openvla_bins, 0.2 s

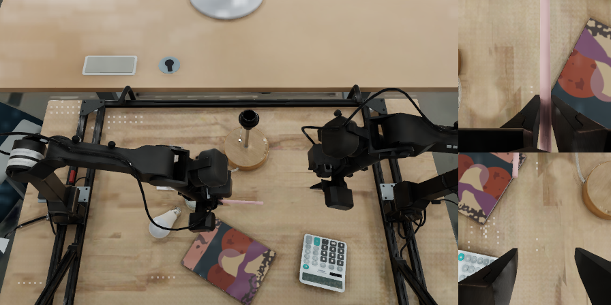R 200 59 858, -48 38 79, 1 -90 43, 44. L -27 122 918, 47 40 79, -5 90 -43, 7. Camera 1031, 0 -43 -90

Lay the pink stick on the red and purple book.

128 128 128 128 128 128 145 122 166 123 128 134 142 0
